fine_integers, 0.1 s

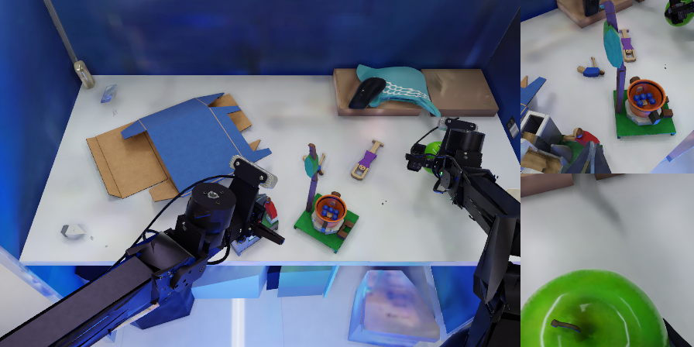R 555 -452 74, 72 -25 -64, -33 -95 0, 78. L 375 -23 223, 68 -56 -47, -63 -77 1, 0. Camera -6 3 854, 57 -3 -82, -6 -100 0
55511,-45249,7438,26895,-4476,12496,7850,37504,-2343,22305,22838,-8105,13700,0

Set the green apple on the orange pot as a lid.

55595,-44680,7605,27148,-4274,12705,3823,37504,-2344,22304,22824,-8113,13688,0
